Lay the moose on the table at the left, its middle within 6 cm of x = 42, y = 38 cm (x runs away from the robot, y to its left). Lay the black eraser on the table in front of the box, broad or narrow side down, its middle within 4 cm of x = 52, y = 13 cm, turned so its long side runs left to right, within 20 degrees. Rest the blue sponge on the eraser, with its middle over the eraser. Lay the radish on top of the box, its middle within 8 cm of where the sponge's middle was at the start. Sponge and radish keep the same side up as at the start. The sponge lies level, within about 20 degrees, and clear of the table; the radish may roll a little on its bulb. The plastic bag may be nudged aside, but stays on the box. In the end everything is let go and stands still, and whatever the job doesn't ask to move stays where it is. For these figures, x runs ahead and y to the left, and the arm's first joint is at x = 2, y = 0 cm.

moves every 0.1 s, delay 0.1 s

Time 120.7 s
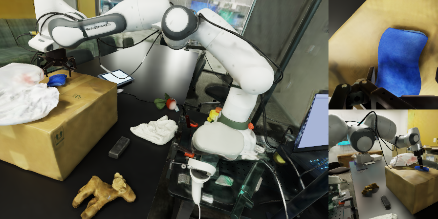C532 R383594434482597517583505555090e513517415

R491508503
R492508504
R493509504
R493509504
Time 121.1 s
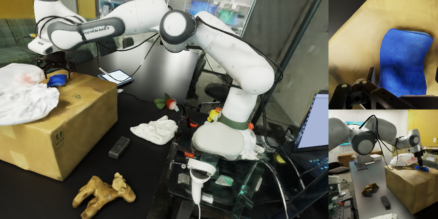C532 R382596434482597517584506555090e512520414

R494506504
R495503503
R495501503
R496500503
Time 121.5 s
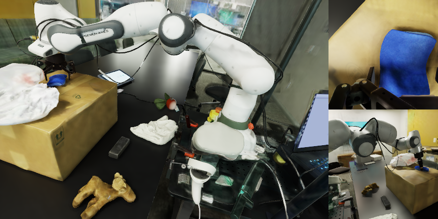C532 R381598435482597517584506554090e512522413

R496499503
R497500503
R497500502
R497501502
R497501502
R497501502
R497501503
R497500503
R497500502
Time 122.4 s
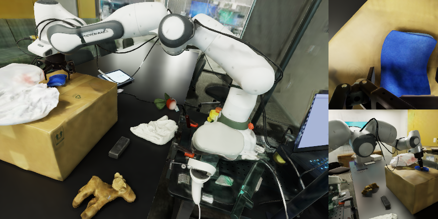C532 R381597435482597517584506554090e512523413

R498500502
R498500502
R498500502
R498500502
R498501502
R499501502
R499501501
R499500501
R498500501
R499500501
R499500502
R499500502
R499502502501500501460
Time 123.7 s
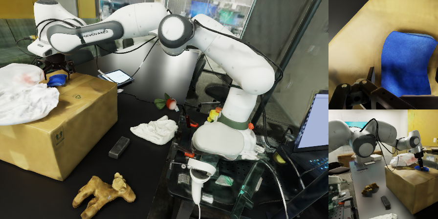C532 R381597435481597517584506554090e512523413

R499504502501500501460
R499504502501500501460
R498504501500500501460
R498503501500500501460
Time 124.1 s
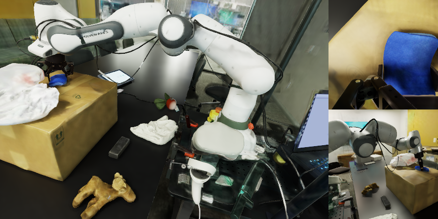C532 R381598435482597518584506554062e512523413

R498502501500500501460
R498502501500500501460
R498502501500500501460
R498502501
